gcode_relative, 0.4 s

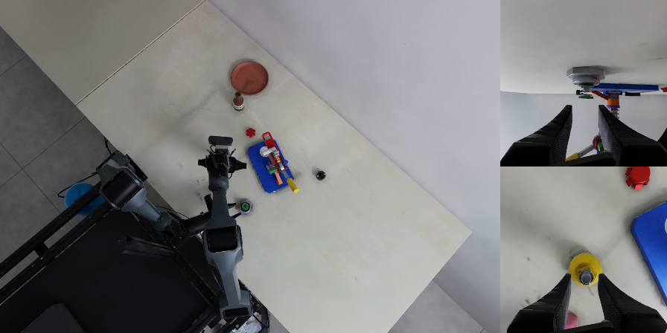R 284 74 63, 18 17 -97, 67 -75 0, 32. L 197 -72 63, 83 -25 -49, 28 96 -2, 32. Camera 105 -255 1337, 18 20 -96, 73 -68 0

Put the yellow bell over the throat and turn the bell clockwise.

T1 G91 G1 X0.9 Y0.2 Z-5.1 A0.0 B0.0 C0.0 S31.1
T2 G91 G1 X0.0 Y0.0 Z0.0 A0.0 B0.0 C0.0 S30.9
